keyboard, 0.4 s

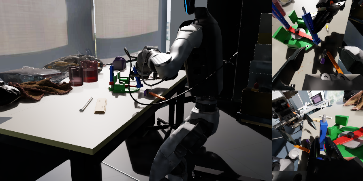R 6 240 1173, -51 24 -83, -75 34 56, 12. L 31 240 1109, -2 59 81, 100 -1 3, 81. Camera 312, 0 26 97, 100 0 0

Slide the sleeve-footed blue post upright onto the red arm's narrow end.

R> a1 i3 q3 j3 x12
